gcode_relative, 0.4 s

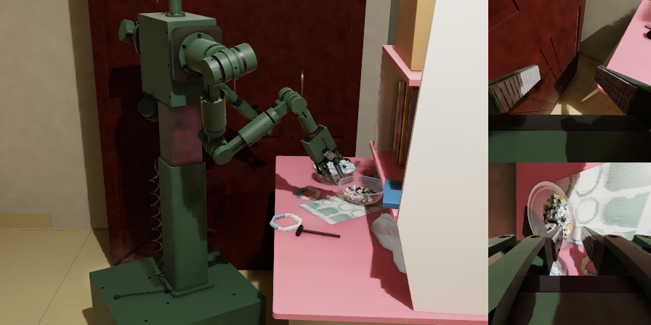R 483 -408 107, 53 1 -85, -85 -2 -53, 30. L 568 240 103, 71 4 -70, 1 -100 -4, 85. Base. Head -49 46. Camera -732 -1943 869, 45 83 -34, 88 -48 0

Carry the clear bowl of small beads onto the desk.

T1 G91 G1 X8.4 Y-7.5 Z-13.7 A0.4 B0.2 C-0.1 S29.5
M100 (base) 0.3 -0.2 0.0
